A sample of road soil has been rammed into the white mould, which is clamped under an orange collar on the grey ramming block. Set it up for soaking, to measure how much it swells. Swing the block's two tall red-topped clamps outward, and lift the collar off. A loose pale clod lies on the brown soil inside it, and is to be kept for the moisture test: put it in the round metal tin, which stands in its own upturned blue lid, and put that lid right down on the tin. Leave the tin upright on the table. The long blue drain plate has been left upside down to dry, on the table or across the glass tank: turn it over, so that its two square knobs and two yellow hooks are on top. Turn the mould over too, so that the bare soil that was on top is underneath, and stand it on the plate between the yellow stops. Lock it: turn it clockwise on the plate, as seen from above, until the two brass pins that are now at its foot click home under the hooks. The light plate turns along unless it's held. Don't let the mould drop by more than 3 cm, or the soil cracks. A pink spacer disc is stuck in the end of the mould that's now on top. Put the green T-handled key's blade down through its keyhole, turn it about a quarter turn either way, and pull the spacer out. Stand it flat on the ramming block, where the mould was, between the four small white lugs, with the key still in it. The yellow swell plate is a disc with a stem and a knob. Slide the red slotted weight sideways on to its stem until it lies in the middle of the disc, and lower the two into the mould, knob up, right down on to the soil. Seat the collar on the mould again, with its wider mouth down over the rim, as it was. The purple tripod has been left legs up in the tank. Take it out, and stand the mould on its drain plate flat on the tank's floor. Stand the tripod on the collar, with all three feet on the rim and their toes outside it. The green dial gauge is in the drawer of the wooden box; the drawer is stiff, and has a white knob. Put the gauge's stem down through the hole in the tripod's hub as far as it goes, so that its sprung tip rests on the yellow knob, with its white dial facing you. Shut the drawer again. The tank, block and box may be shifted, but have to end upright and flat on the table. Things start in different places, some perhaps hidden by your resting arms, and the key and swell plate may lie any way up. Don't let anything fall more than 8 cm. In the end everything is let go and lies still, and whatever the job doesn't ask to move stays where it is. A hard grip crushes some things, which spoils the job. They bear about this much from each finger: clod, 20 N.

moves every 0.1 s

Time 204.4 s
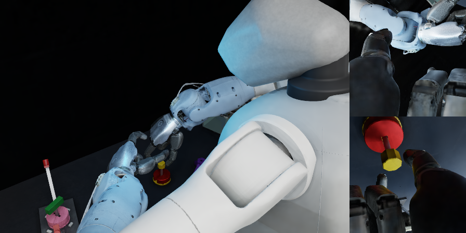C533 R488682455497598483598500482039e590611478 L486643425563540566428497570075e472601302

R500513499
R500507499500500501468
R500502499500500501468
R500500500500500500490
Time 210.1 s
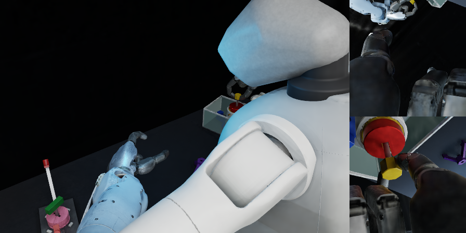C533 R563661529487599489573502432021e650599472 L486643425563540566428497570075e472601302

R500504500
R500504500
R499504500
R499504500
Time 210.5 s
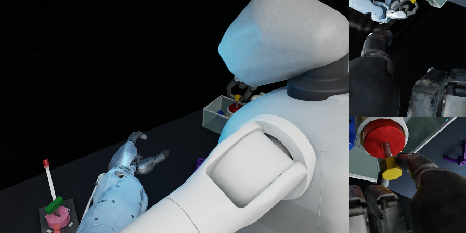C533 R563663529487599489573502432021e649599472 L486643425563540566428497570075e472601302

R500503500
R500503500
R500504500
R500504500
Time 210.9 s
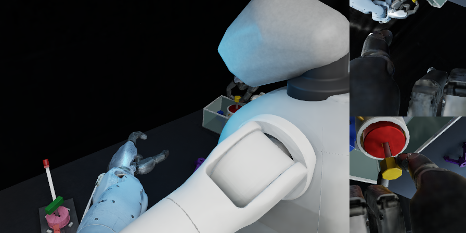C533 R563664529487599489573502432021e649600472 L486643425563540566428497570075e472601302

R500504500
R500504500
R500504500
R500504500
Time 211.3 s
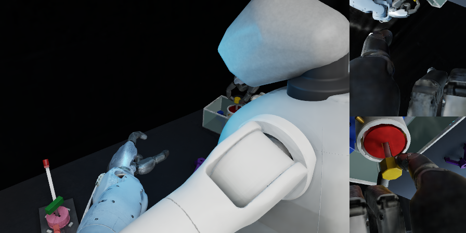C533 R563666529487599489573502432021e649600473 L486643425563540566428497570075e472601302

R500504500
R500504500
R500504500
R500504500
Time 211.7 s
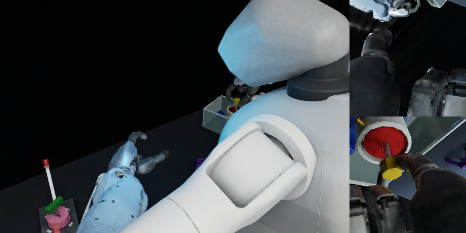C533 R563667529487599490573503432021e649600473 L486643425563540566428497570075e472601302

R500504500
R500500500
hold
hold
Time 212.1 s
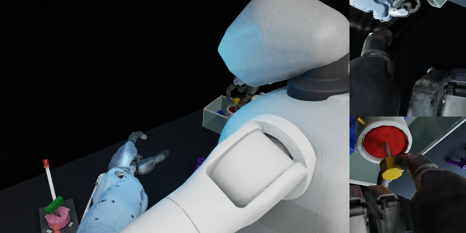C533 R563667529486599489573503432021e648600473 L486643425563540566428497570075e472601302

hold
hold
R500501500500500500523
R500501500500500500523
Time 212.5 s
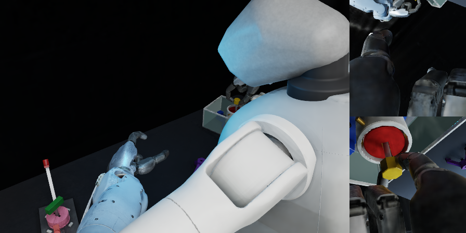C533 R563667529487599489573503432031e648600473 L486643425563540566428497570075e472601302

R500501500500500500514
hold
hold
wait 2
R500480500
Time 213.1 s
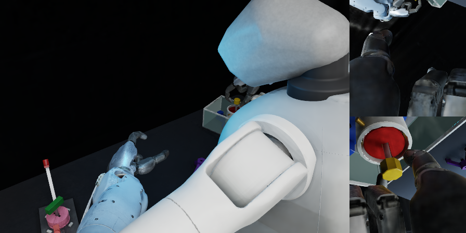C533 R563666529487599489573502432038e649600473 L486643425563540566428497570075e472601302

R500460500
R497459486500495501540
R494468471500490500540
R493471467500489499536
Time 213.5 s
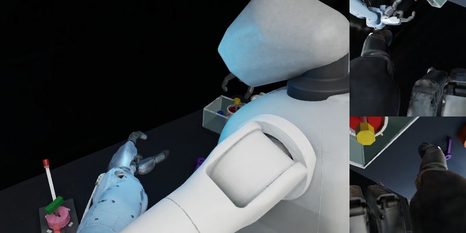C533 R561651521488599488579502439080e652596471 L486643425563540566428497570075e472601302

R493470467499489500519
R496483481500493500509
R499496496
R501500500
